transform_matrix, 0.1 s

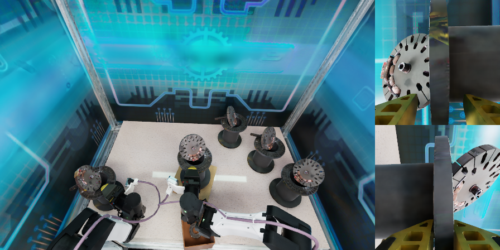R 302 31 232, 100 -3 -4, 4 6 100, 13. L 225 396 157, 44 90 0, -2 1 -100, 44. Camera -59 43 895, 68 3 -73, 5 -100 1
right matrix: 0.030 0.041 0.999 0.302 0.998 0.061 -0.033 0.031 -0.063 0.997 -0.039 0.232; gripper: 0.013
left matrix: 0.900 -0.023 0.436 0.225 -0.436 0.009 0.900 0.396 -0.025 -1.000 -0.002 0.157; gripper: 0.044

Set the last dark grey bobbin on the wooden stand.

right matrix: 0.041 0.015 0.999 0.296 0.999 0.024 -0.041 0.026 -0.025 1.000 -0.014 0.258; gripper: 0.000
left matrix: 0.897 -0.012 0.442 0.227 -0.442 0.007 0.897 0.395 -0.014 -1.000 0.001 0.158
